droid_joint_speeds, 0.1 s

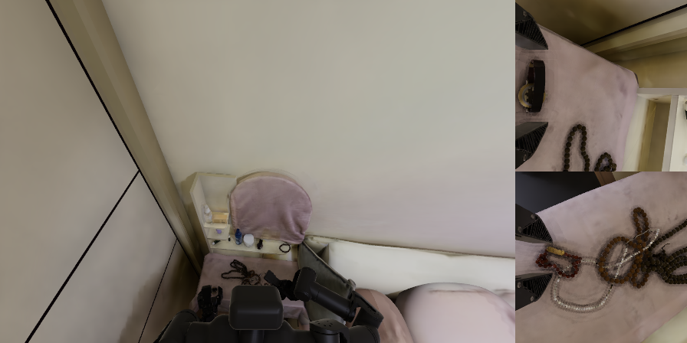R joints -28 -53 58 -132 -59 69 -12, 289 -96 28, 18 35 -92, 89 -46 0, 37. L joints 43 38 -20 -134 44 13 55, 260 242 29, 70 20 -68, 28 -96 0, 85. Camera -56 3 1339, 69 3 -72, 8 -100 4

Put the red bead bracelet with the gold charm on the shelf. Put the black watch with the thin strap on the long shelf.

[-0.28, -0.03, 0.30, 0.01, 0.41, -0.01, 0.52, 0.64, -0.08, -0.03, -0.01, 0.09, 0.00, 0.01, -0.04, 0.22]
